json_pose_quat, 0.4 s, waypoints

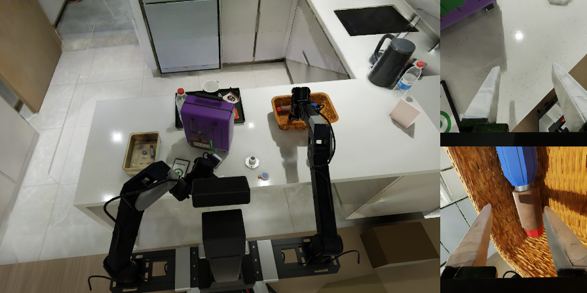R 663 -406 76, 70 -16 -69, -65 24 -72, 54. L 328 6 89, 56 -47 -68, -68 -73 -7, 56. Camera -155 9 1018, 55 -3 -83, -9 -100 -2
{"right": {"position": [0.663, -0.406, 0.076], "rotation": [0.258, -0.541, 0.744, -0.297], "gripper": 0.054}, "left": {"position": [0.328, 0.006, 0.089], "rotation": [0.118, 0.847, -0.350, 0.382], "gripper": 0.056}}

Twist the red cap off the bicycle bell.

{"right": {"position": [0.620, -0.407, 0.167], "rotation": [0.257, -0.581, 0.714, -0.296]}}
